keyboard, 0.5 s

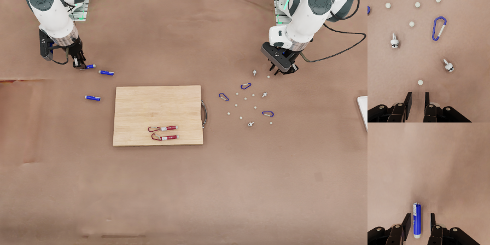R -399 998 583, -1 100 -1, -20 1 98, 34. L 366 995 550, -8 99 -6, -63 -1 78, 23. Camera 1030, 0 95 32, 100 0 0

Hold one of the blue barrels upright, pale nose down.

R> d1 f11 s1 x1 L> x1
